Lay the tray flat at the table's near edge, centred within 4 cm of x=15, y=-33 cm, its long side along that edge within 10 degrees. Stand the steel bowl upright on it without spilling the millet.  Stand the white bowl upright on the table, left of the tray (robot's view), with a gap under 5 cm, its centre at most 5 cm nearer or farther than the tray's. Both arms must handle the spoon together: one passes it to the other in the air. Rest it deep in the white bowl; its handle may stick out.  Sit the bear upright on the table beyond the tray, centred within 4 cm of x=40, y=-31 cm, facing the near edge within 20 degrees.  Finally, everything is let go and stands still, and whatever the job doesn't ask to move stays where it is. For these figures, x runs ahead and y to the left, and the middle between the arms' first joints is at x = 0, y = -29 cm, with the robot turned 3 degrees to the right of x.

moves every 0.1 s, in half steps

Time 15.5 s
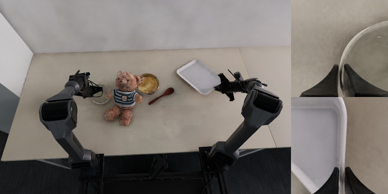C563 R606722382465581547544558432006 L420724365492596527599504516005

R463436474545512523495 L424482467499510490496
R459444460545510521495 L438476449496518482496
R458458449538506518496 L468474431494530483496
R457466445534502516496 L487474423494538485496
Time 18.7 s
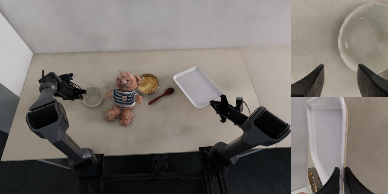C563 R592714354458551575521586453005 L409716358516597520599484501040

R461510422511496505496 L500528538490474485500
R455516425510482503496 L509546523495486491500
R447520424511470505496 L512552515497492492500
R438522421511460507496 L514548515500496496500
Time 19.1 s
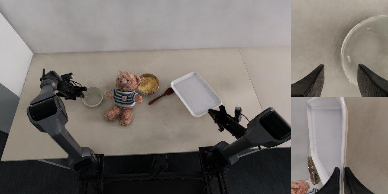C563 R588717343454546575522589459005 L409721361519596518597479510040

R432522419511454507496 L514548513
R428518422509448507496 L513544511
R429514426507446507496 L511540509
R432512431505444507496 L509528509
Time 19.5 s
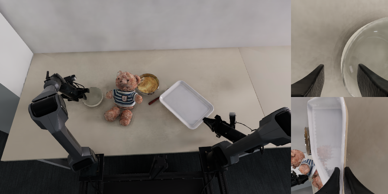C563 R579720333435542563530591470005 L410727362519596518597479511040

R436512437503444506496 L507518507
R439510443500444504496 L507510505
R439506447500442502496 L506508503
R440504453498444500496 L506508503
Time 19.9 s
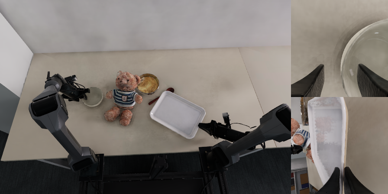C563 R571722328421543543539590481005 L411728362519596518597478511040

R443502456496446498496 L504508502
R443502464493448493496 L502506502
R444502470492450487496
R445500480492454481496
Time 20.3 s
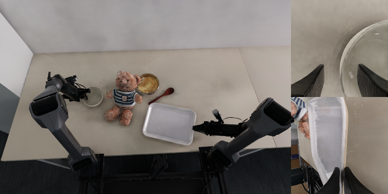C563 R561722324415550518549587493005 L411729362520596518597478511040

R448502490491460475496
R454504501492468469496
R459508511492474463496
R465520514495480460496
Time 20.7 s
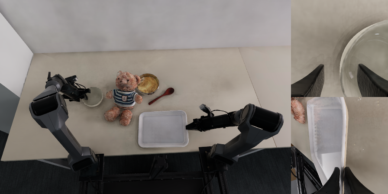C563 R551721325421562500562579501005 L411729362520596518597478511040

R480536514499482456496
R495542511502488462496
R507546509504492465496
R513546507504494469496
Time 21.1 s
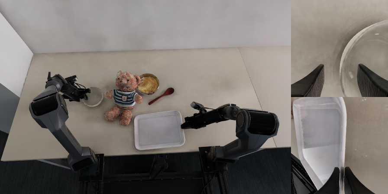C563 R547723327431572494572570504005 L411729362520596518597478511040

R515546506507494471496
R517544506507494473495
R519544506505496475495
R521544504505496477495
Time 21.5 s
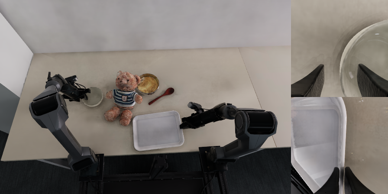C563 R546726327436576493576565506006 L411729362520596518597478511040

R521544504503496477495
R522540501504496479495
R522534501504498481495
R522530499504498483495
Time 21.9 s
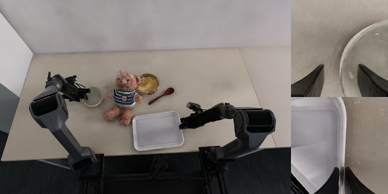C563 R546728328438578494578562506006 L411729362520596518597478511040

R522530499502498486495
R522528497502498486495
R522528497502498486495
R520524500502498486495
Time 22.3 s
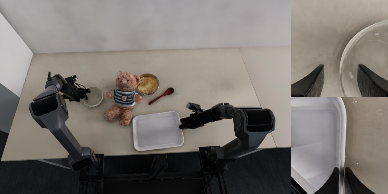C563 R546729328440579494579561507006 L411729362520596518597478511040

R518520500503498490495
R514514500501498492495
R508508497
R504502500
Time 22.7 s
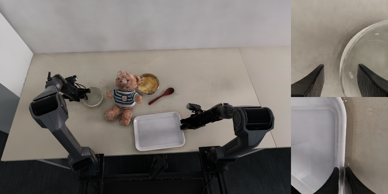C563 R548731328443582494582557508006 L411729362520596518597478511040

hold
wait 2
R498498498
R498498500
hold
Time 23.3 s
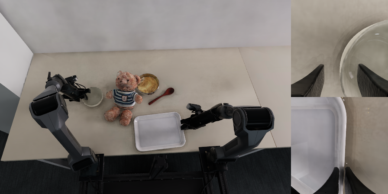C563 R549732328444583494582556508006 L411729362520596518597478511040

R498498500500500502524 L500500500500500500460
R498498500502500502524 L500500500500500500460
R496498500500502502516 L500500500500500500475
R494496499 L500500500500500500494
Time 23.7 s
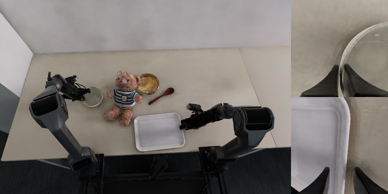C563 R549732328445583494583555511029 L411729362520596518597478511005

R494496497
R494496497
R496496496
R496496498
R496496498
